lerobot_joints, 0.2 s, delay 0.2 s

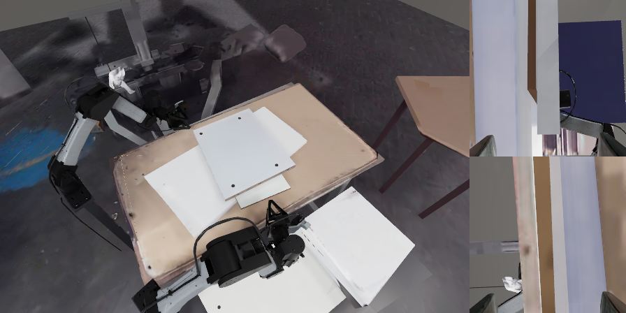R joints -23 138 64 69 -80 86, 473 -333 64, 55 83 -2, -3 0 -100, 53. L joints 7 144 82 57 79 -86, 521 204 78, 29 -96 -1, 1 -1 100, 53. Camera 113 -516 873, 42 43 -80, 70 -71 -1
{"right_j1.pos": -23.2, "right_j2.pos": 137.8, "right_j3.pos": 63.6, "right_j4.pos": 68.8, "right_j5.pos": -79.7, "right_j6.pos": 85.9, "right_grip.pos": 54, "left_j1.pos": 6.5, "left_j2.pos": 143.8, "left_j3.pos": 81.8, "left_j4.pos": 57.3, "left_j5.pos": 79.4, "left_j6.pos": -85.8, "left_grip.pos": 54}

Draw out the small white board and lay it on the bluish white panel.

{"right_j1.pos": -23.1, "right_j2.pos": 141.4, "right_j3.pos": 67.7, "right_j4.pos": 71.9, "right_j5.pos": -82.8, "right_j6.pos": 89.9, "right_grip.pos": 53, "left_j1.pos": 5.6, "left_j2.pos": 147.2, "left_j3.pos": 86.2, "left_j4.pos": 58.2, "left_j5.pos": 82.8, "left_j6.pos": -88.7, "left_grip.pos": 53}
